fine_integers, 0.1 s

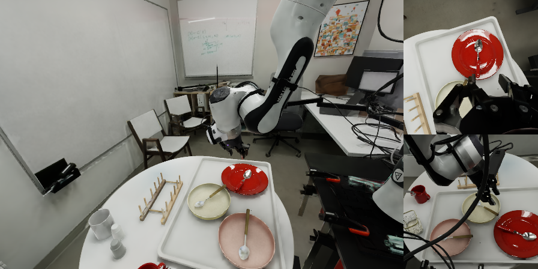R 488 -166 248, -12 -41 -90, -96 29 0, 54. Camera 424 460 670, 30 -84 -44, -95 -30 -7
48849,-16623,24767,16507,-22170,3651,5375

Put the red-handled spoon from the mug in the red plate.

done
